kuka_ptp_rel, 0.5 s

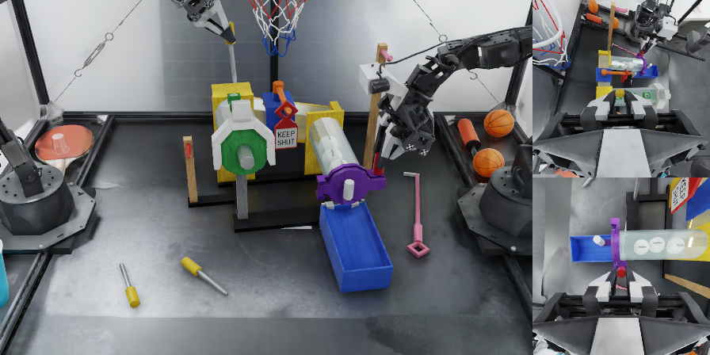R joints -6 -31 48 7 47 -18, 8 -187 161, -6 43 -90, 99 14 0, 18. L joints 32 -13 5 -26 66 24, 143 87 342, -7 -65 -75, -97 -14 20, 17. Camera -830 7 729, 81 1 -59, 1 -100 0

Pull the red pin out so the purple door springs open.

R: PTP_REL {A1 -0.01, A2 -2.14, A3 -4.90, A4 -0.66, A5 5.94, A6 1.49}
R: GRIP(0.0)
L: PTP_REL {A1 -0.06, A2 0.02, A3 -0.07, A4 0.01, A5 0.15, A6 0.01}
L: GRIP(0.0)
